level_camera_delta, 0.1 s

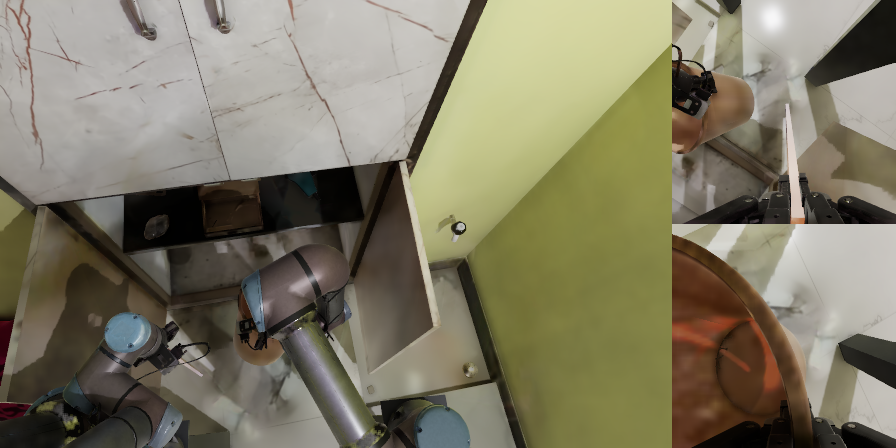R -138 1633 261, -21 96 -15, -31 -22 -93, 10. L -355 1247 176, -6 100 6, -70 0 -71, 9. Camera 2183, 6 92 39, 100 -7 0

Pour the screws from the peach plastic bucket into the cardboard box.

R483415518482528509490 L500500500500500500491
